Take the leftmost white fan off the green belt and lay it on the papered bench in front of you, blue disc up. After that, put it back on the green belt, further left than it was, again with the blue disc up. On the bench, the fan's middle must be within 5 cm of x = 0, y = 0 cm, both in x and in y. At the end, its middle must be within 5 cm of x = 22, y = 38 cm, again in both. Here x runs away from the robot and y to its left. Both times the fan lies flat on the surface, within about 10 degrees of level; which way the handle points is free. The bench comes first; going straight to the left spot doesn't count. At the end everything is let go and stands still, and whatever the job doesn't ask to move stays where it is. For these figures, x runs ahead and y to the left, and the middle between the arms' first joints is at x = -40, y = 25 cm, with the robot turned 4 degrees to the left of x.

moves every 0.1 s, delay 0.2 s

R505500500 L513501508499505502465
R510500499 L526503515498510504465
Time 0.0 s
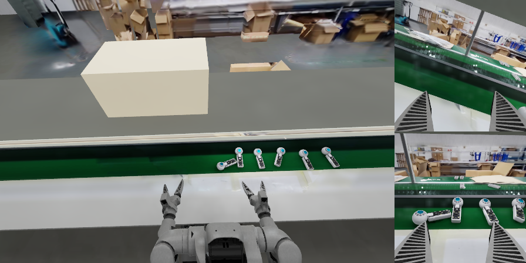C551 R585780364501537593600499500119e563736202 L453776364499533594594469512119e471738201

R513500499 L532501520499512505484e457531519
R508501500 L521499514500508503500e462519513
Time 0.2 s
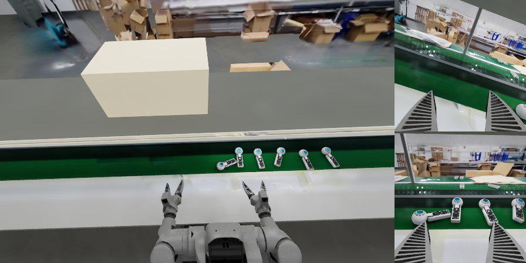C551 R586779364501537593600499500119e563737202 L457777365503535594595470509090e468740202

R508501500e511502499 L523501513499509503500
R511501499e513502499 L528504516498511504500
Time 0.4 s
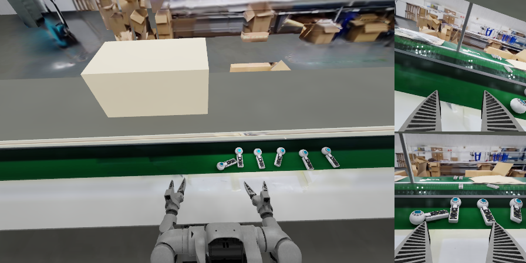C551 R589779364501537593600499500119e564737202 L462777369508536593596473502082e461746205

R512501499 L533502520499512505500
R507500499 L521499514500508503500
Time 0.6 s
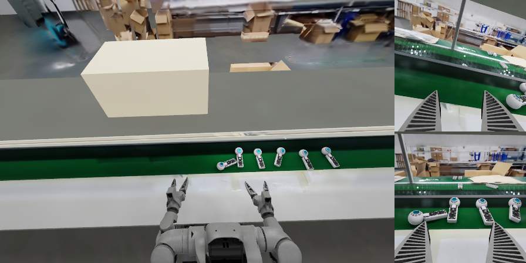C551 R591780364501537593600499499119e565738202 L467778371513537592597475496082e456750209

R508499500 L520500513499508504500
R511499500 L528503516498510504500
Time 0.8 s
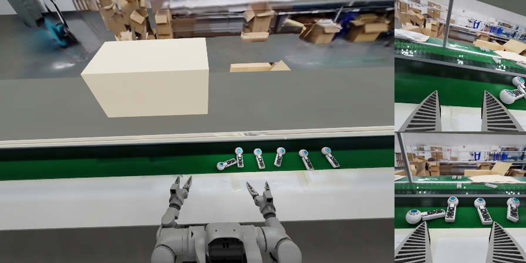C551 R593780363501537593600499500119e567738202 L472778374519538590597477489082e451756216

R513500500e510503500 L533502520499512505500
R508500500e510501499 L520500514500508503500e479515534
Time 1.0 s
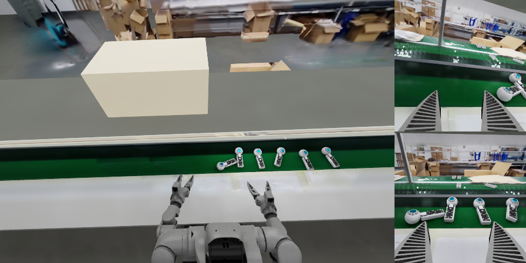C551 R594780363501537593600499500119e567739202 L477779377523540589597480484082e448760222

R508499500 L520500514499508503500e479513537
R511499499 L525503517498510505500
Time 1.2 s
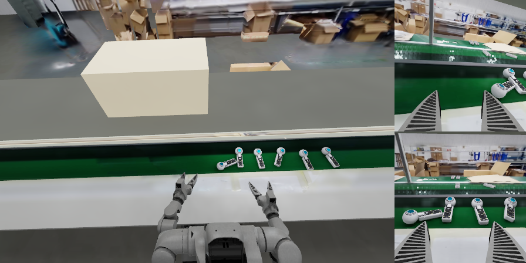C551 R597780363501537593600499500119e569740202 L483780380529542586596482477082e444765230

R512500499 L531502521499512505500
R508500500 L519499515500508503500
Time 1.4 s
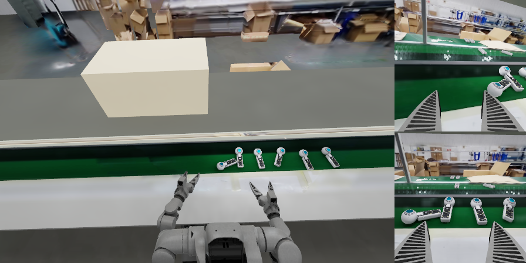C551 R598780363501537593600499500119e570740203 L487780382533544584594483472082e440768238

R509499500 L519499514500508503500
R511499500e509502500 L527503516498511504500
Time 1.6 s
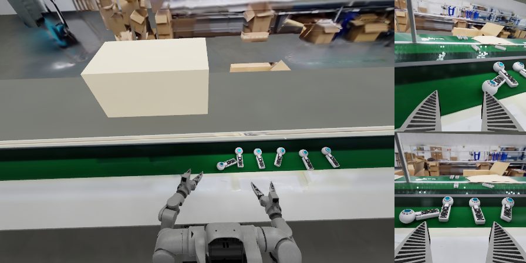C551 R600780363501538593600499500119e571740203 L493781386538545581593486465082e437771248

R513500500e510502500 L531503519498512505500
R508499500 L518499515500507504500e485497539
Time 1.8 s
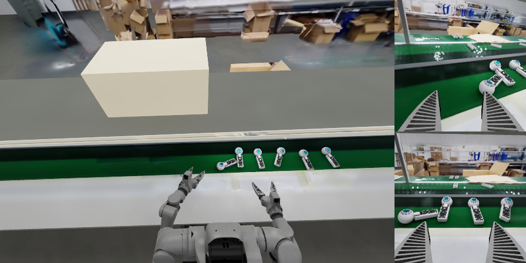C551 R602780363501537593600499500119e572741203 L497782388542547578590487459082e435772256

R507499500 L516499515500507504500e479491539
R511498500 L524502518499510505500
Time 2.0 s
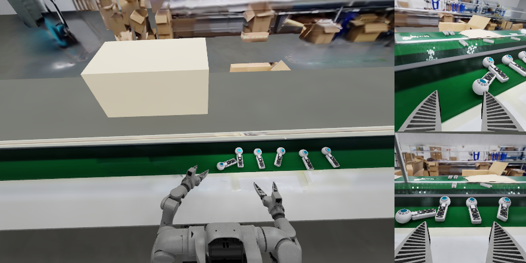C551 R605780362501538593600499499119e573741203 L503782391546549574587489452082e432772266

R513498500 L526502522499511506500
R508499501 L513500517500507504500
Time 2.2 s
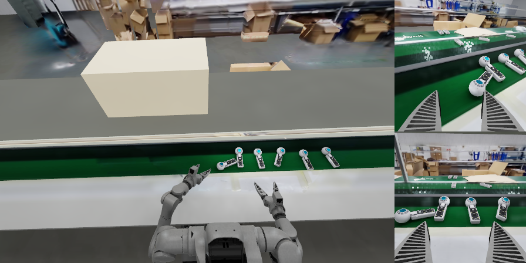C551 R606780362501538593600499500119e574742203 L509783393550551570584490447082e428770274

R508500500 L512500517500507504500
R510500499 L525502517499510504500
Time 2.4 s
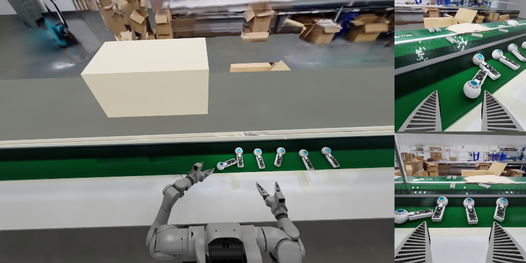C551 R609780362501537593600499499119e575742204 L513784397553553566581492441082e425767284

R512501499 L528501522499511505500e488470555
R508501500e509500500 L515498517500507503500e485472538
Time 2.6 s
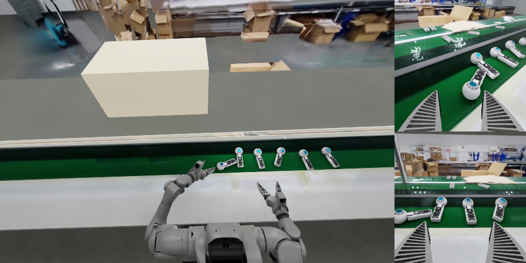C551 R610779362501537593600499500119e576743204 L518785399556555562577494436082e423764291

R508500500e510499500 L509498522501505504500
R511499500 L523505519499509504500
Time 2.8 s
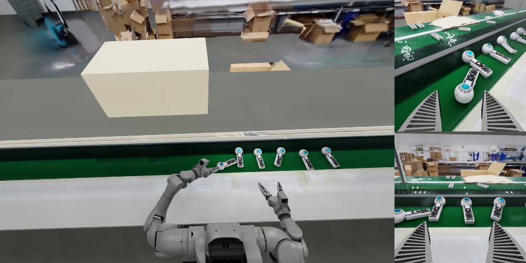C551 R613780362501537593600499500119e577743205 L524786401559558556572494431082e422760301

R513500499 L527503524499511504500e498461549
R508499500 L513497520501506503500e495467534
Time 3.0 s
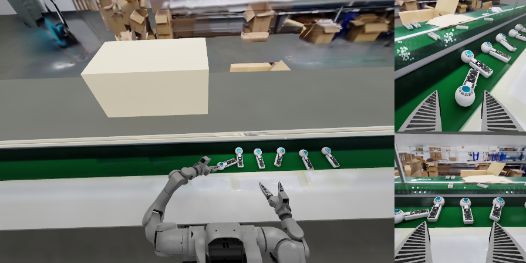C551 R614780362501537593600499499119e579743205 L528788404561560552568495427082e420755308

R508499500 L510497523502506503500
R511499500 L521509518500510504500
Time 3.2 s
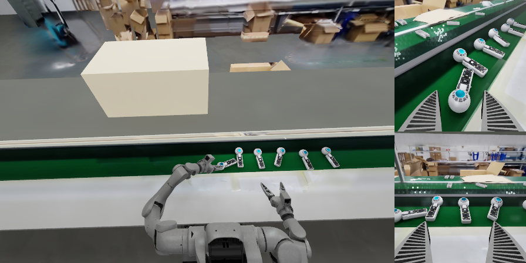C551 R617780362501537593600499499119e580744205 L534789407563562547562496422082e421748316

R512500500 L522507522500510504500
R508499500 L515499519501506502500
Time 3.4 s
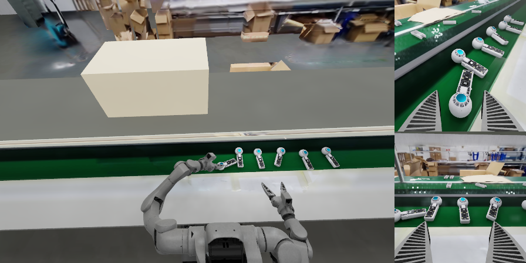C551 R618780362501537593600499500119e581744205 L537792409564564542557497418082e421743322

R506499500 L512501515501505502500
R506499500 L512508509500506502500e510482518
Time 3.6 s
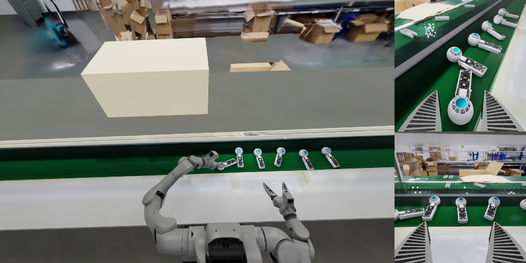C551 R621780362501537593600499499119e582745206 L541794412565566538552498415082e424738328

R506499501 L511506509500505502500e509483516
R505498501 L508503510500504501500
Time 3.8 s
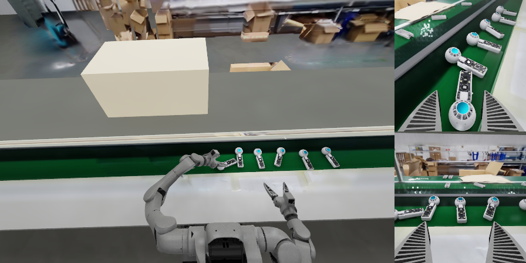C551 R622780361501538593600499499119e582745206 L543796413565567535548498412082e426735332

R505498501 L507503508500503501500
R504499500 L506502506500502501500
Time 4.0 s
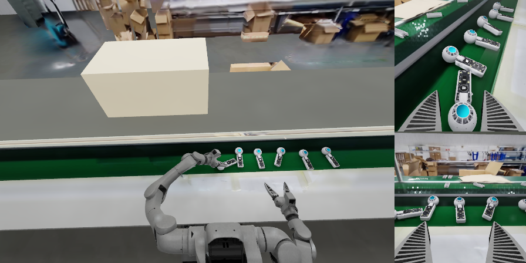C551 R623780361501537593600499499119e583745206 L545798415565569532545498411082e427732335

R503500500 L505502504500502500500
R502499500 L505502504501502500500
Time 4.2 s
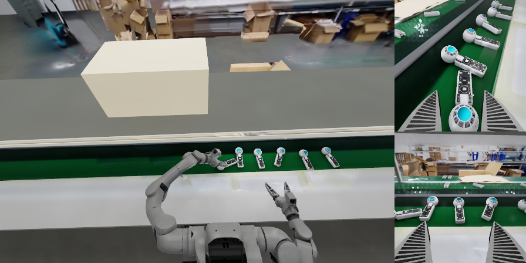C551 R624780361501537593600499500119e583745206 L546799416565569530543498410082e429731336

R502498501 L504502504501502501500
R502498501 L504502503
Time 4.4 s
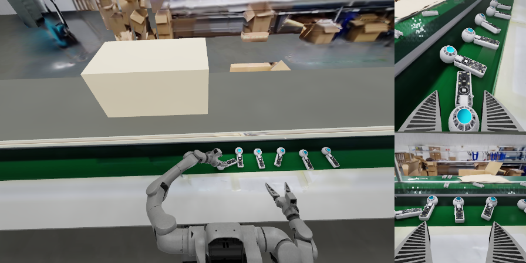C551 R624780361501538593600499499119e583745206 L547800416566569529542498409082e430730337

R503499500 L504502503500502500500
R502499500 L503501502
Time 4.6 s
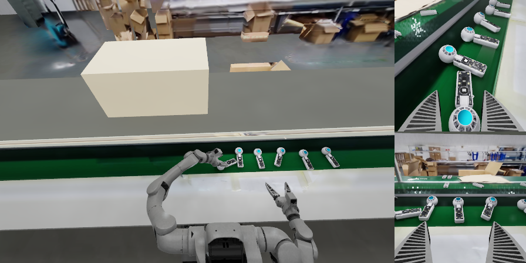C551 R624780361501537593600499500119e584746206 L548801417566570529541499409082e431730338

R501498501 L502499503
R501498501 L501499502
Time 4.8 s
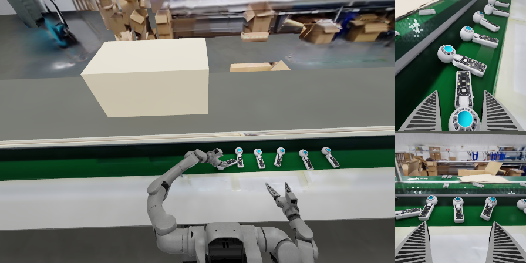C551 R625780361501538593600499500119e584746206 L549802417566570527540499408082e432729339

hold
hold
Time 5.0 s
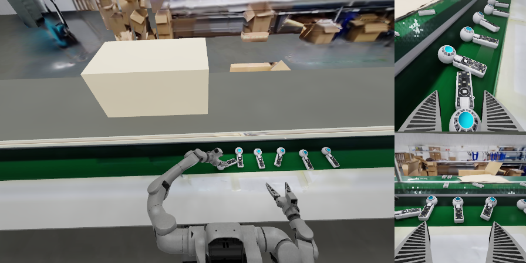C551 R625780361501537593600499500119e584746207 L549802417566570527540499408082e432729339

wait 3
L510510502
L518519503
L520519502
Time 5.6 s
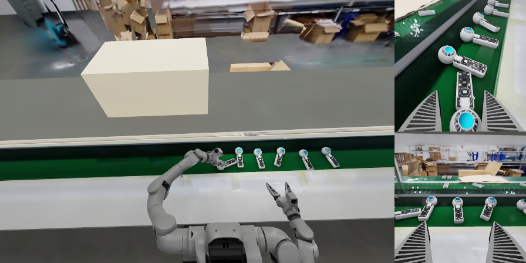C551 R625780361501537593600499500119e584746207 L549802418566570528539499408082e433729339

L511511501
L509509501
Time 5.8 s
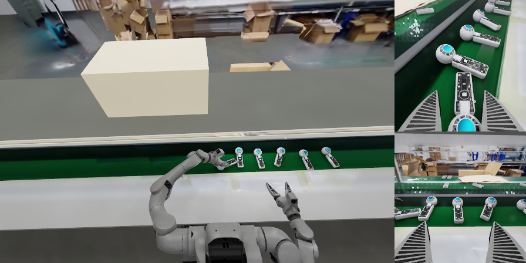C551 R625780361501537593600499500119e584746207 L553806418566570528539499408082e436731340

L509511502
L510511501
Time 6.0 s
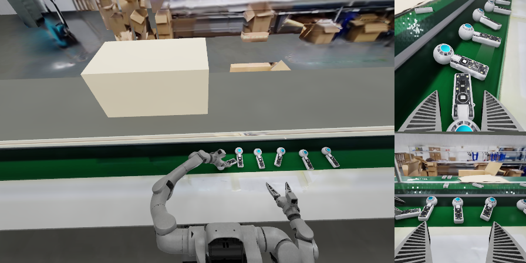C551 R625780361501537593600499500119e584746207 L555808419566570527539499408082e438731341

L508508501
L506507500
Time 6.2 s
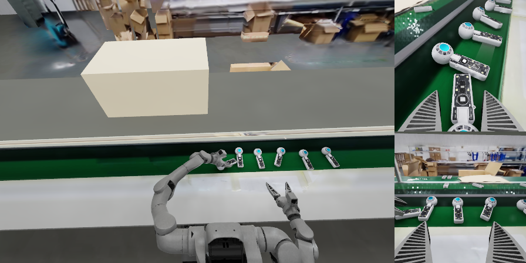C551 R625780361501537593600499500119e584746207 L557810419566570527539499408082e440732341

L505506500
L504506501
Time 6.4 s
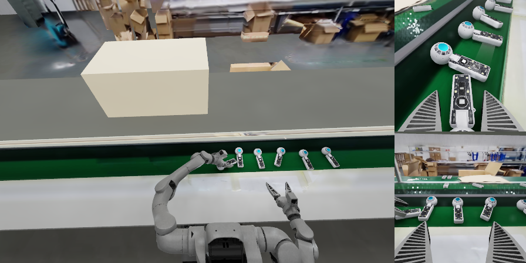C551 R625780361501537593600499500119e584746207 L558812419566570527539499408082e442732341

L504505501
L504505500
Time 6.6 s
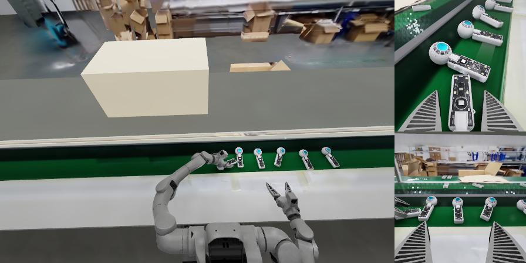C551 R625780361501537593600499500119e584746207 L559813419566570527539499408082e443733342

L504505500
L502504500
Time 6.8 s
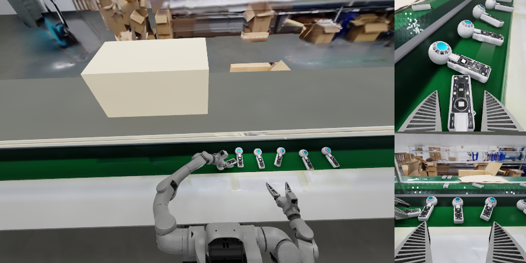C551 R625780361501537593600499500119e584746207 L560813419566570527539499408082e444733342

L501502500
hold
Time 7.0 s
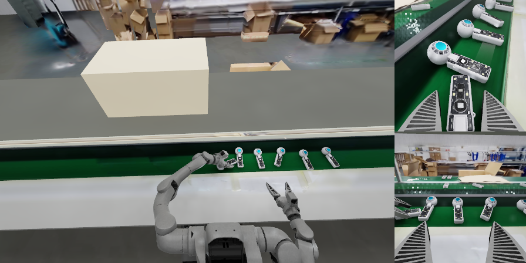C551 R625780361501537593600499500119e584746207 L561814419566570527539499408082e444733342

hold
hold
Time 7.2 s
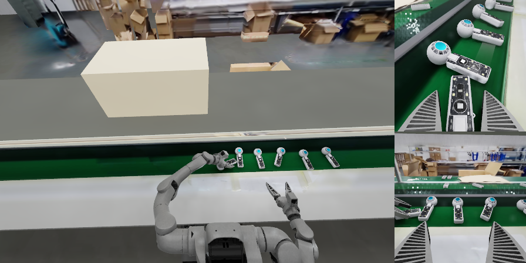C551 R625780361501537593600499500119e584746207 L561814419566570527539499408082e445733342

L499501500500500501495
L500501500500500501495
L499500501500500500490
L499500501500500500490
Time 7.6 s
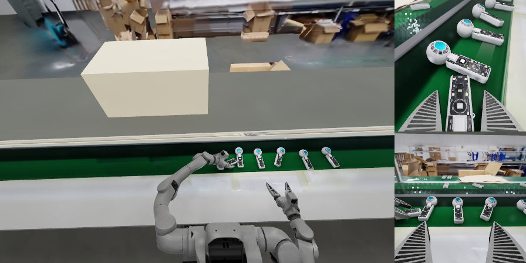C551 R625780361501537593600499500119e584746207 L561815419566570527539499408079e445733342

L499500500500500500490
L500500500500500500490
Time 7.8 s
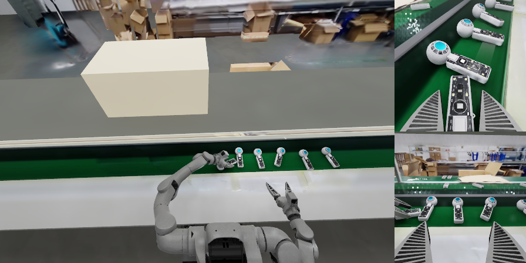C551 R625780361501537593600499500119e584746207 L561815419566570527539499408071e445733342

L500500500500500500490
L500500500500500500490
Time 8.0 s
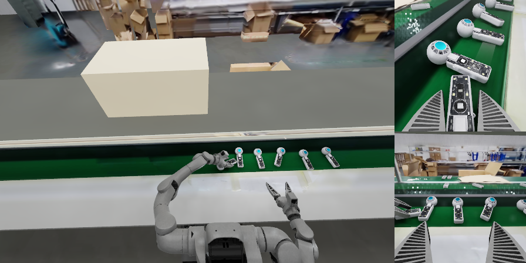C551 R625780361501537593600499500119e584746207 L561815420566570527539499408063e445733342

L500500500500500500490
L500500500500500500490
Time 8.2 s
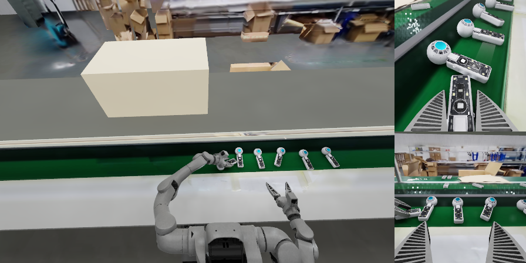C551 R625780361501537593600499500119e584746207 L561815420566570527539499408054e445733342

L500500500500500500490
L500500500500500500490
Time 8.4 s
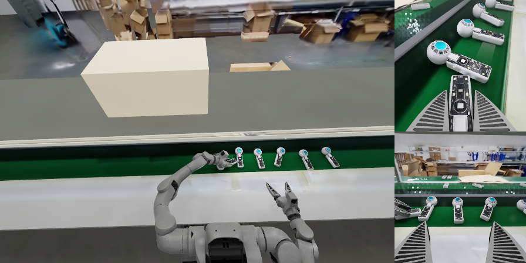C551 R625780361501537593600499500119e584746207 L561815420566570527539499408047e445733342

L500500500500500500495
L500500500500500500495
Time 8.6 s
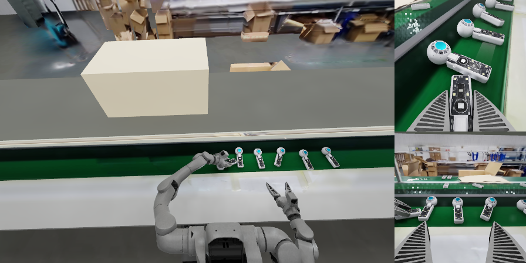C551 R625780361501537593600499500119e584746207 L561815420566570527539499408045e445733342

L501484498500500500495
L502469496500500500505
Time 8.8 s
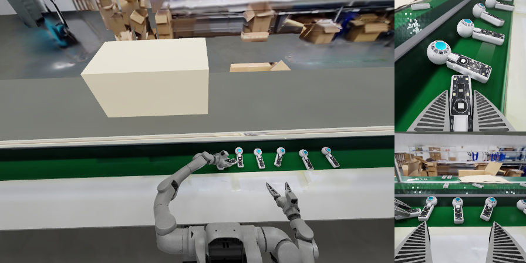C551 R625780361501537593600499500119e584746207 L561815420566570527539499408045e445733342

L511464485500503500500
L519469472500506500500
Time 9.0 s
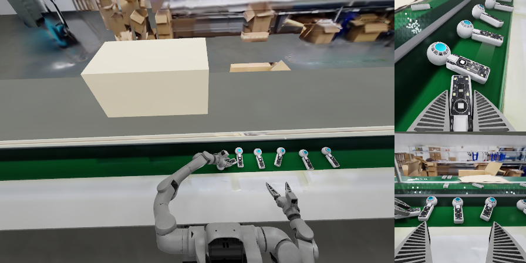C551 R625780361501537593600499500119e584746207 L561811419566570527539499408045e444732342

L522480468500507500500
L521490469500507500500
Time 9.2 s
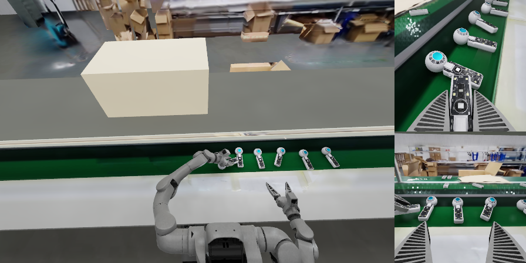C551 R625780361501537593600499500119e584746207 L564804415566570525537499407045e443731343

L520495470500506500500
L521496469500506499500
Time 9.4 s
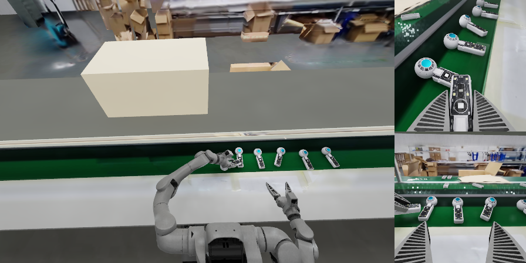C551 R625780361501537593600499500119e584746207 L568801409567570522532499405045e444730343

L522499467500507499500
L521500468499507500500
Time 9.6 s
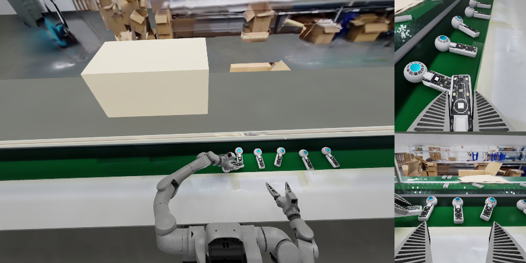C551 R625780361501537593600499500119e584746207 L571800404568570520529499404045e445731343

L521499469499507500500
L522498468500507500500
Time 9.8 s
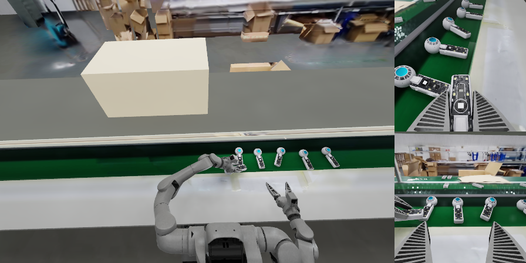C551 R625780361501537593600499500119e584746207 L575801397569570517524499403045e446731343

L521498469500506500500e509506499
L521499470500506499500
